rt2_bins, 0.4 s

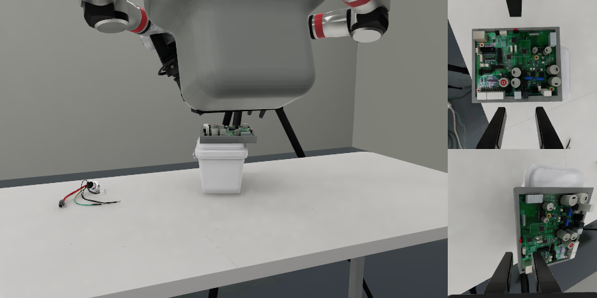R 354 -246 218, 10 23 -97, 36 90 25, 27. L 407 -89 226, -19 -48 -86, -93 37 0, 39. Camera -839 360 382, 90 -38 -20, -39 -92 0

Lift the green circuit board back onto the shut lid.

1 128 128 128 128 128 128 175 128 128 128 128 128 128 139
